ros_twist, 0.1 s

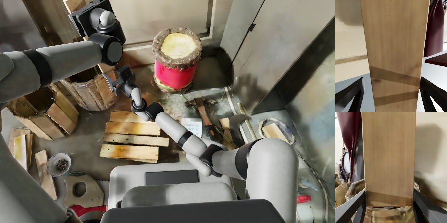R 534 215 354, 69 70 18, 71 -70 -1, 55. L 566 239 591, 69 69 -23, -70 71 2, 70. Camera 14 21 990, 45 -3 -89, -7 -100 0

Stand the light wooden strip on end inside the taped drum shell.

right_twist: {linear: {x: 0.000, y: 0.000, z: 0.000}, angular: {x: 0.00, y: 0.00, z: 0.00}}
right_gripper: {position: 0.045}
left_twist: {linear: {x: 0.002, y: -0.006, z: 0.043}, angular: {x: -0.63, y: 0.67, z: -0.06}}
left_gripper: {position: 0.071}
